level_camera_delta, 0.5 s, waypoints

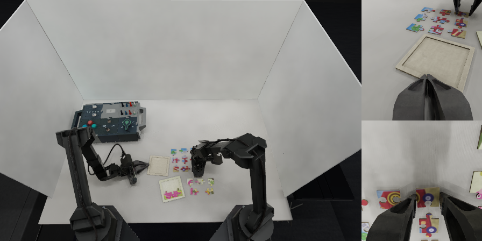R 91 1005 392, -1 100 0, 1 0 -100, 27. L -159 1004 405, 85 37 37, 40 1 -92, 0. Camera 1018, 1 83 56, 100 -2 0

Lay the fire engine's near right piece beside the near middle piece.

R504475502499500499540 L494479499496499504540
